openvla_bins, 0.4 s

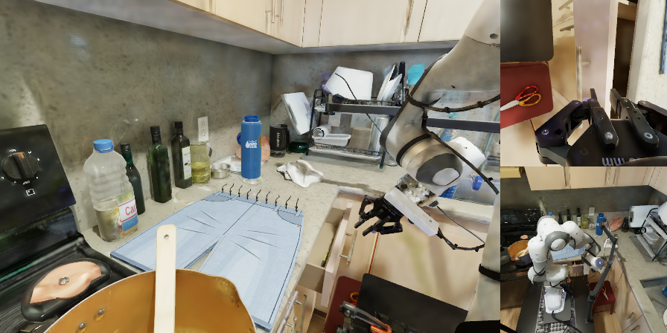R 345 190 741, -51 69 52, -71 -67 20, 27. Camera 432, 1 -94 -34

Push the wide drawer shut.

135 129 137 148 131 136 78
